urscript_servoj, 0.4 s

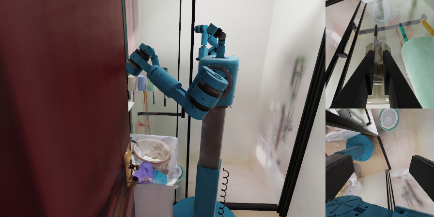R joints -124 -23 -5 115 -45 118 62, 184 -486 559, 0 5 -100, -3 -100 -5, 72. L joints -28 108 24 -55 35 -50 26, 431 -195 458, 6 -56 -82, 99 11 0, 10. Camera -120 1132 795, 35 -87 -34, -93 -37 0
servoj([-2.1645, -0.3949, -0.0819, 2.0119, -0.7803, 2.0670, 1.0788]) # right
rq_move(0) # right
servoj([-0.4828, 1.8782, 0.4214, -0.9642, 0.6053, -0.8653, 0.4500]) # left
rq_move(220) # left

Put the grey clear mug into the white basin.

servoj([-0.5026, 1.8776, 0.4087, -0.9477, 0.5939, -0.8945, 0.4520]) # left
rq_move(255) # left
